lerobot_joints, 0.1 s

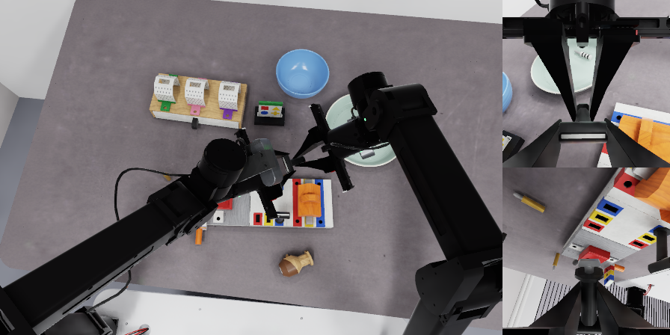R joints 16 121 110 -76 -44 77, 368 -71 143, -18 68 -71, -88 -43 -19, 13. L joints -40 97 63 5 17 21, 352 -45 160, 47 -75 -47, -88 -43 -18, 34. Camera 144 5 763, 31 3 -95, 9 -100 0
{"right_j1.pos": 16.5, "right_j2.pos": 121.1, "right_j3.pos": 110.3, "right_j4.pos": -76.5, "right_j5.pos": -43.8, "right_j6.pos": 76.7, "right_grip.pos": 14, "left_j1.pos": -39.7, "left_j2.pos": 97.4, "left_j3.pos": 63.2, "left_j4.pos": 5.1, "left_j5.pos": 16.8, "left_j6.pos": 21.2, "left_grip.pos": 36}

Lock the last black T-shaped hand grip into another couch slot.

{"right_j1.pos": 16.5, "right_j2.pos": 121.1, "right_j3.pos": 110.3, "right_j4.pos": -76.5, "right_j5.pos": -43.8, "right_j6.pos": 76.7, "right_grip.pos": 27, "left_j1.pos": -39.7, "left_j2.pos": 97.4, "left_j3.pos": 63.2, "left_j4.pos": 5.1, "left_j5.pos": 16.8, "left_j6.pos": 21.2, "left_grip.pos": 0}
